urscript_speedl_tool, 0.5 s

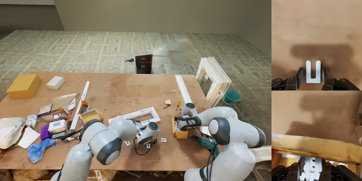R 479 1114 572, 10 100 0, 3 0 -100, 38. L 141 1137 402, 0 100 0, 100 0 5, 44. Camera 1151, 2 73 69, 100 -2 0

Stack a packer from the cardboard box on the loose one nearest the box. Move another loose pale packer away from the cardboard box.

speedl(in_tool([0.000, 0.001, 0.008, -0.01, 0.01, 0.00]), a=5) # right
rq_move(177) # right
speedl(in_tool([0.000, -0.001, 0.001, 0.00, 0.00, 0.00]), a=5) # left
rq_move(242) # left
